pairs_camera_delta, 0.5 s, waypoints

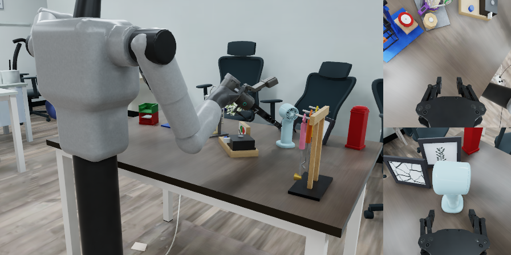R 327 -19 1303, 76 51 40, 26 33 -91, 72. L -169 -167 1442, 49 87 -6, 11 -13 -99, 32. Camera 417, 0 -97 -26

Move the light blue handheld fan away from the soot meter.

R: position x=+31 y=+11 z=+12 rotation rx=-5.3 ry=+2.0 rz=+2.7 grip=+1 | L: position x=+0 y=+0 z=+0 grip=+1
